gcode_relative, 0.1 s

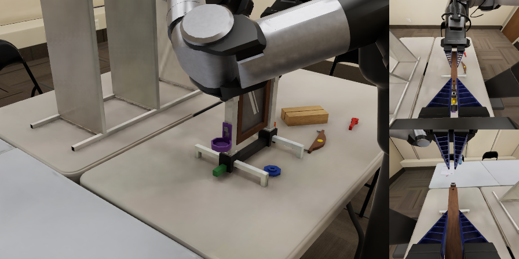R 381 -42 331, 1 89 -46, 100 -1 0, 25. L 381 46 402, 0 -84 -54, -100 -1 2, 13. Camera -206 912 640, 58 -68 -45, -76 -65 0

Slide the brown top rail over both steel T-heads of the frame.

T1 G91 G1 X0.0 Y3.5 Z0.0 A0.0 B0.0 C0.0 S0.0
